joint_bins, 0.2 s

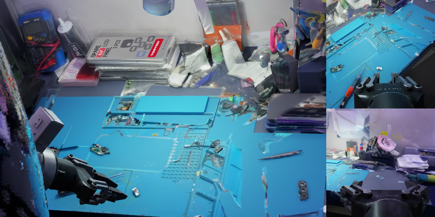R joints -105 71 31 128 13 -15 -1, 424 -217 115, 95 16 -27, 17 -99 1, 102. L joints 13 -16 47 -109 -69 41 0, 495 235 58, 46 -31 -83, -65 -75 -9, 30. Camera -114 -196 852, 67 33 -66, 24 -94 -23

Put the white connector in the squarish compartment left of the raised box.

128 128 128 128 128 128 128 255 89 119 167 145 132 128 153 71
